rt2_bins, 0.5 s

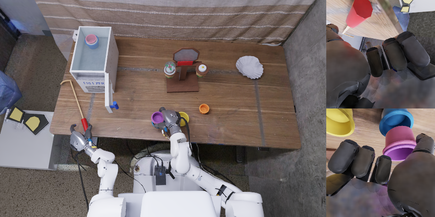R 438 65 104, 15 40 -91, -93 36 0, 69, tips -58 -125 234, -60 -208 235, -22 -142 136, 2 -144 130, 17 -149 127. L 405 497 51, 70 7 -71, -10 100 0, 63, tips -79 134 216, -80 209 217, -40 149 120, -16 154 117, 1 158 112. Camera 50 49 1221, 38 0 -93, 2 -100 1

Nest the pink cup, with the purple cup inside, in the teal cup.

0 131 127 108 126 126 130 118 128 128 128 128 128 128 128 128 128 128 128 128 128 128 128 128 128 128 128 128 128 88 128 128 128 128 128 128 128 128 128 128 128 128 128 128 128
